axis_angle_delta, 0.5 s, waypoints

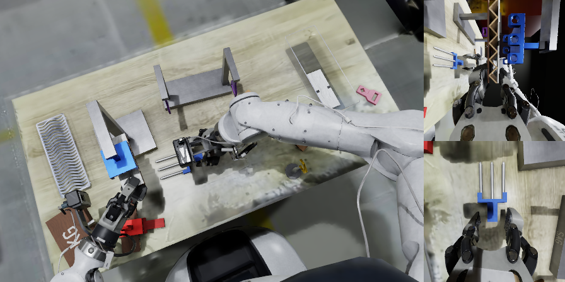R 418 -55 29, 6 57 -82, 100 -9 0, 54. L 381 106 181, 64 -77 -2, 0 -2 100, 20. Camera 219 -15 908, 24 -11 -96, -40 -91 0

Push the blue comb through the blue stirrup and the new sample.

right position: 0.1 0.8 -1.2; rotation: -0.02 0.99 0.12 0.1; gripper: 4.9
left position: 0.0 0.0 -0.1; rotation: 0.73 0.37 -0.57 0.6; gripper: 0.0
